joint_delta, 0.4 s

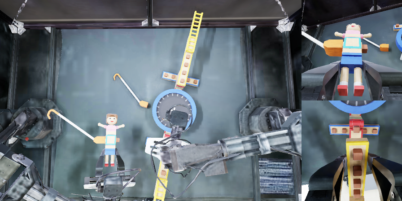R joints 11 9 -5 -1 84 113, -79 -59 181, 1 1 -100, -20 -98 -1, 31. L joints -38 25 -5 44 117 -117, -94 132 190, 89 11 -43, 0 -97 -25, 30. Camera 0 -7 853, 11 1 -99, 0 -100 -1

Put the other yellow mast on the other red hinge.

R498510545499451514469 L500500500500500500470
